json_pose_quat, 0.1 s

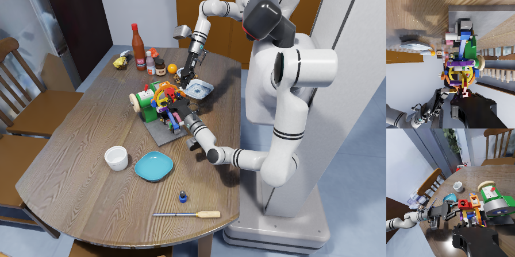R 325 -84 224, 24 63 -73, 57 -70 -42, 13. L 355 -20 211, 63 -77 8, 77 64 1, 22. Camera 158 725 807, 11 -70 -71, -99 -15 -1
{"right": {"position": [0.325, -0.084, 0.224], "rotation": [0.294, -0.898, -0.247, -0.216], "gripper": 0.013}, "left": {"position": [0.355, -0.020, 0.211], "rotation": [0.668, 0.293, 0.610, -0.309], "gripper": 0.022}}

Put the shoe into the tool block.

{"right": {"position": [0.326, -0.081, 0.225], "rotation": [0.298, -0.895, -0.247, -0.220], "gripper": 0.000}, "left": {"gripper": 0.000}}
